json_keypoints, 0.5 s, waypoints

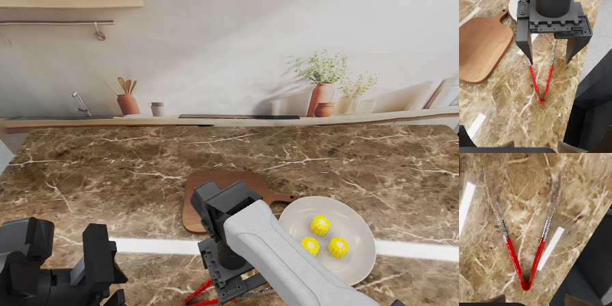R 277 23 113, -4 -3 -100, -91 -42 5, 74. L 238 185 157, 28 -67 -69, -91 -41 2, 56. Camera 91 -7 706, 68 0 -73, 1 -100 0
{"right": {"points": [281.8, 26.3, 232.5, 319.5, 42.4, 110.3, 234.2, 3.2, 115.0]}, "left": {"points": [204.0, 265.3, 239.4, 203.6, 169.9, 157.4, 272.6, 200.8, 156.0]}}

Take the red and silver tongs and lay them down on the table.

{"right": {"points": [280.6, 22.0, 248.2, 322.1, 40.9, 127.7, 236.9, 1.2, 128.8]}, "left": {"points": [203.9, 265.1, 239.6, 203.7, 169.9, 157.4, 272.5, 200.9, 156.0]}}
